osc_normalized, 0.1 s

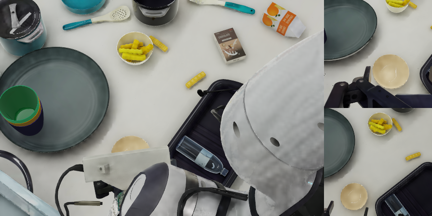R 508 176 116, 48 -57 -67, -77 -64 0, 88. Camera 301 405 1048, 21 -34 -92, -85 -53 0

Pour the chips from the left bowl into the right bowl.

done
